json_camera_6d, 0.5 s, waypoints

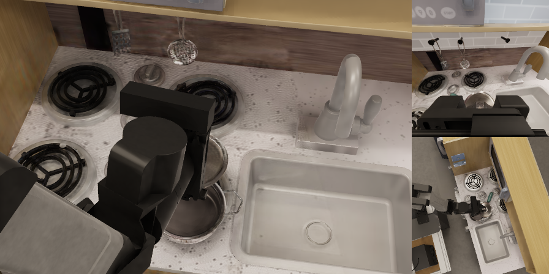R -20 21 665, 27 -51 81, 96 22 -18, 17. Camera 645, 0 -59 -80
{"arm": {"position": [-0.020, 0.021, 0.665], "rotation": [0.089, -0.828, -0.554, 0.958, 0.223, -0.180], "gripper": 0.017}}

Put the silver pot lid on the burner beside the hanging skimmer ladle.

{"arm": {"position": [-0.010, -0.047, 0.737], "rotation": [0.069, -0.810, -0.583, 0.971, 0.189, -0.148], "gripper": 0.011}}
